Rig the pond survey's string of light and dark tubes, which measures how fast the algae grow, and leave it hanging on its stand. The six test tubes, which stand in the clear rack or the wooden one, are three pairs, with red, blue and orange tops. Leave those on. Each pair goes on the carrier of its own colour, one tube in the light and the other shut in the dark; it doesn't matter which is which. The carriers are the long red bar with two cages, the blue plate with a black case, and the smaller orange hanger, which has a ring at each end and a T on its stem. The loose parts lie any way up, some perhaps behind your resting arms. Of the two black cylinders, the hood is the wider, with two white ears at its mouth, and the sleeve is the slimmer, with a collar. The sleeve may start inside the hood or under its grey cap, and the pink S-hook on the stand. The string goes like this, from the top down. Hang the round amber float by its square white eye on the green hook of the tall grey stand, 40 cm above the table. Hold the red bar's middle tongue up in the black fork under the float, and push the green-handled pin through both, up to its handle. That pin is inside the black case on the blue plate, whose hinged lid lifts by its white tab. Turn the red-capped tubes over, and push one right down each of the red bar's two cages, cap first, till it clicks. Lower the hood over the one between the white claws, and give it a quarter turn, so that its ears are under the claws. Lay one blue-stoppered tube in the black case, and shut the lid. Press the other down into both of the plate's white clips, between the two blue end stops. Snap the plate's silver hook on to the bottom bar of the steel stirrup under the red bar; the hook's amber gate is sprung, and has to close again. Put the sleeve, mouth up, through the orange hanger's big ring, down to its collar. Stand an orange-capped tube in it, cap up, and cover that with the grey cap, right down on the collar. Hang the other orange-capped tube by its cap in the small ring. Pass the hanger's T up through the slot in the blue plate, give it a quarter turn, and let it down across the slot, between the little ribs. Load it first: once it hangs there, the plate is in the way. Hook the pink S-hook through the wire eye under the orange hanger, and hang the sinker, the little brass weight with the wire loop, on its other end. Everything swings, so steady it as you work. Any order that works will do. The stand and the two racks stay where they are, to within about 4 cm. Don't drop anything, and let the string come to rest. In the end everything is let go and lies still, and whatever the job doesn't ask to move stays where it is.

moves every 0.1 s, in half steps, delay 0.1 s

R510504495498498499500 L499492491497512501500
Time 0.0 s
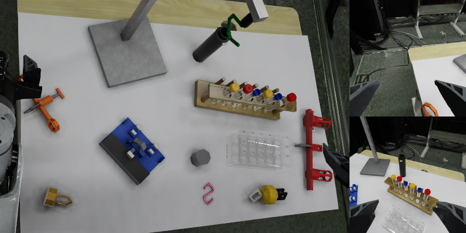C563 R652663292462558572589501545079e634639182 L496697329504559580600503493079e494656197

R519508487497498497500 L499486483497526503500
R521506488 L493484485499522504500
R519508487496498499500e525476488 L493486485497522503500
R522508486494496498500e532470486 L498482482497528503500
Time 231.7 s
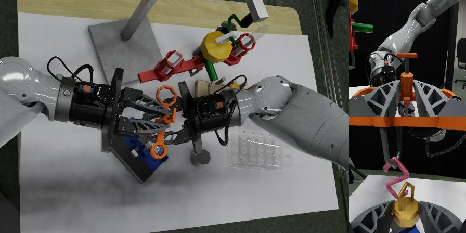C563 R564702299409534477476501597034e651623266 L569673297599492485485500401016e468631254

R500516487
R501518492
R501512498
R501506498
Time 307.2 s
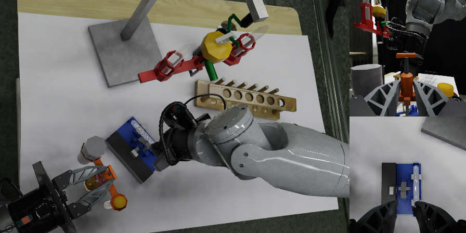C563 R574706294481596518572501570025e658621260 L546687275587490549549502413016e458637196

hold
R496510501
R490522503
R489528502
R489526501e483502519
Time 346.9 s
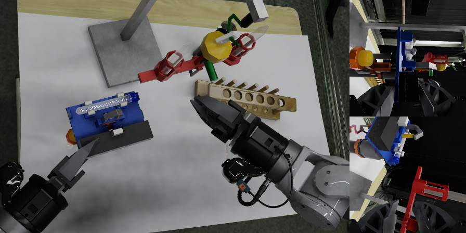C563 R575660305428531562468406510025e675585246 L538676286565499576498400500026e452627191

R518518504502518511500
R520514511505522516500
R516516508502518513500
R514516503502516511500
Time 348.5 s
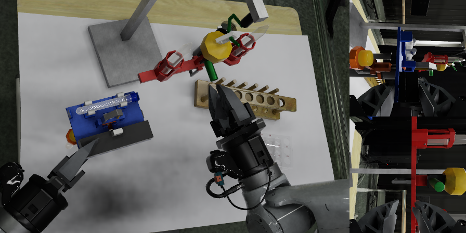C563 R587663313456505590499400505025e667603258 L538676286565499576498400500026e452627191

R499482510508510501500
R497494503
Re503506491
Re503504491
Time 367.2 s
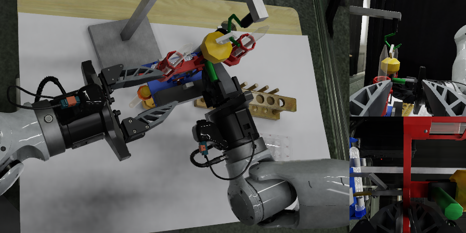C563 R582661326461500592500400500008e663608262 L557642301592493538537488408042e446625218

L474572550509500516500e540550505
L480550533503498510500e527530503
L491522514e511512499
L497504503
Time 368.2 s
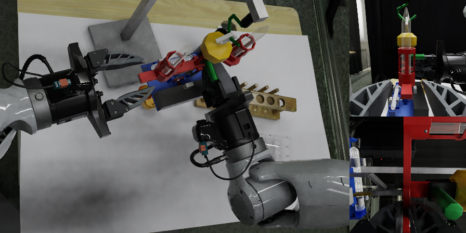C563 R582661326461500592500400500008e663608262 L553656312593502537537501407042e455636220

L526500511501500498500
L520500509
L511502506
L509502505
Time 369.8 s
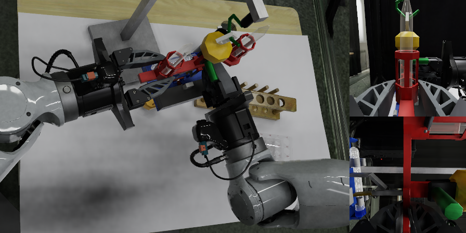C563 R582661326461500592500400500008e663608262 L563657316593500537537500407029e461641225

L500500500500500500471
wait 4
R500500500500500500516
R500500500500500500516
R500500500500500500513
hold
hold
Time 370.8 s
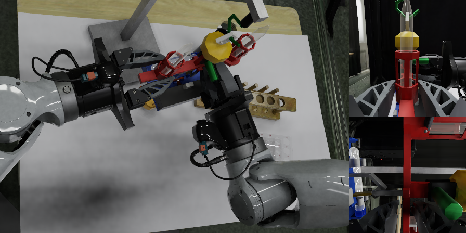C563 R582661326461500592500400500022e663607262 L563657316593500537537500407029e461641225

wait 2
R505500491
R508500484
R510500478
R509498480
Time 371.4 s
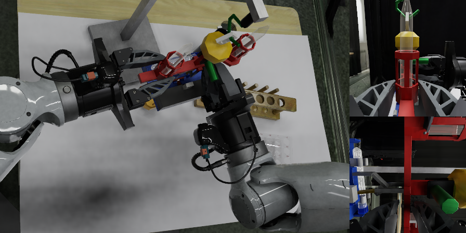C563 R583661324461500592500400500023e664607261 L563657316593500537537500407029e461641225

R508500482
R507498486
R506500487
R507490486
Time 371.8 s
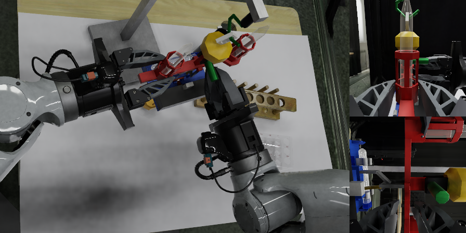C563 R584661320461500592500400500023e666607259 L563657316593500537537500407029e461641225

R508482482
R509478480
R509478480
R506486487
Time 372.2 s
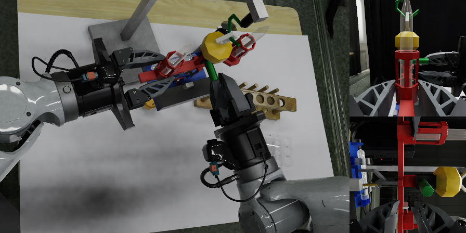C563 R586658316461500592500400500023e667605257 L563657316593500537537500407029e461641225

R504492495
hold
hold
hold
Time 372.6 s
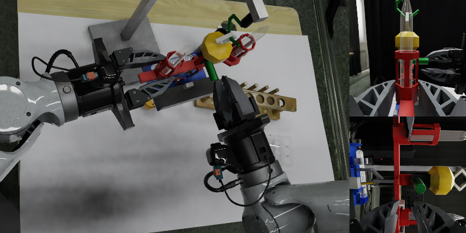C563 R587657315461500592500400500023e669604255 L563657316593500537537500407029e461641225

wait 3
R511498506e504496493
R537492515501502503500e517482474
R573480527502506505500e531466447
R603470533504506506500e540452421
R619462528505504504500e540442402
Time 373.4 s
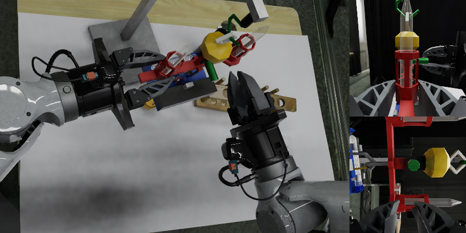C563 R593655317462499592503400500023e672600250 L563657316593500537537500407029e461641225

R627460518e531440390
R620460507e521444389
R604470493499500496500e510452398
R580474489500500494500e502466414
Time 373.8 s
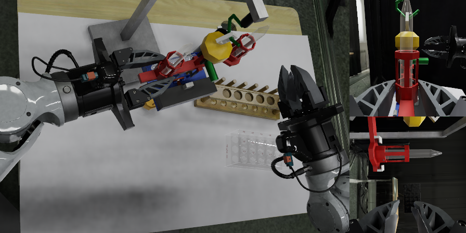C563 R618647320462497592505400499023e678588228 L563657316593500537537500407029e461641225

R553482493e497478446
R522490497e499490478
R506496502
R500500500
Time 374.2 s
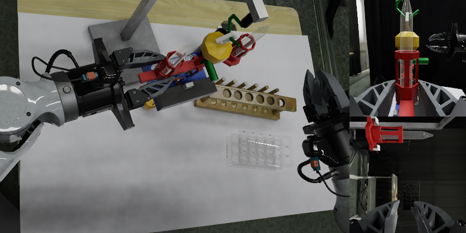C563 R626644319462498593502400499023e678584218 L563657316593500537537500407029e461641225

hold
hold
R502506505496500499500e500498500
R511522518491500497500e501500511
R522542535484502497500e502504524
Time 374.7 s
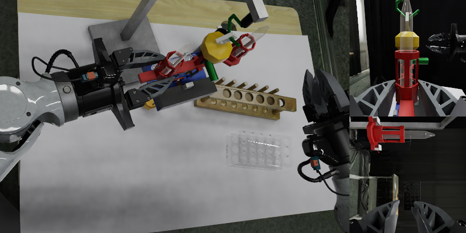C563 R627645320462500593501400501023e678584219 L563657316593500537537500407029e461641225

R529562550477504494500e502508539
R533574564472506495500e500514551
R534582575468508495500e499520559
R532590581464510500500e495530564
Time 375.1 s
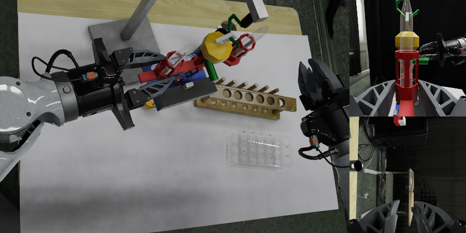C563 R634659331467519592499402519023e678587226 L563657316593500537537500407029e461641225

R525592582461512508500e491538564
R513594579459512514500e486548565
R498590573459514522500e481556561
R485588563458516530500e476566553
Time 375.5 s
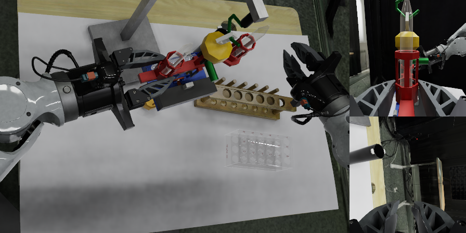C563 R638679346472544586509412547023e676594239 L563657316593500537537500407029e461641225

R467586546457516538500e472572543
R457580532459516547500e469576536
R447570520461514552500e466576526
R447560507464516555500e463576515
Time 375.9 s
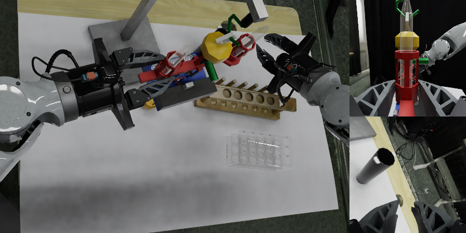C563 R633694354467559574534434567023e672606247 L563657316593500537537500407029e461641225

R448548499467516559500e465574505
R455540491472514556500e465568497
R464530488480514552500e467562491
R473522487484514547500e470552488
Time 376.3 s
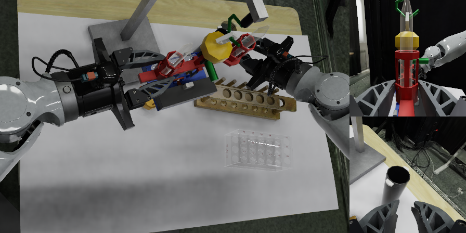C563 R621703354449558563560471575023e665621249 L563657316593500537537500407029e461641225

R484516486486512540500e475542487
R492510491490510528500e480530489
R498506495496508518500e490518492
R499502497499504508500e495508496
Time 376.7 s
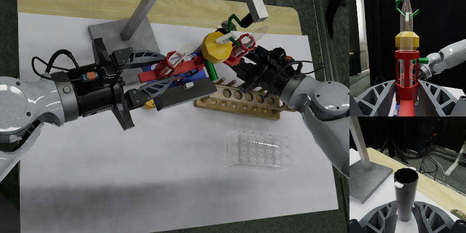C563 R617706352438548563571498571023e659629247 L563657316593500537537500407029e461641225

hold
hold
hold
hold
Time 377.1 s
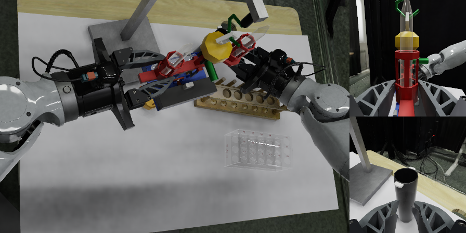C563 R617706352438547563571500570023e659630246 L563657316593500537537500407029e461641225

R497504503500500500511
R494506506500498500511
R490504509500498500517
R492502510500500500512
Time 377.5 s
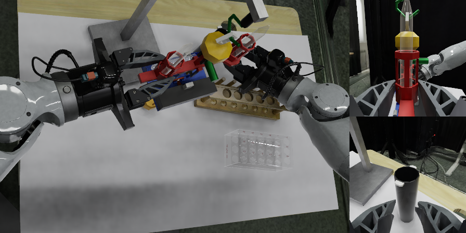C563 R616708352438547563571500570035e658631247 L563657316593500537537500407029e461641225

R490506511500500500516
R487510513500498500510
R482510517502498501505
R480510521
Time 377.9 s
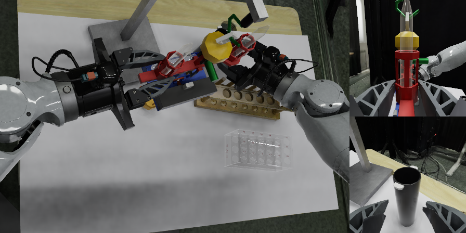C563 R615709353437547562570501571053e656632249 L563657316593500537537500407029e461641225

R478512520500498500500
R482510517
R483508519
R483510519
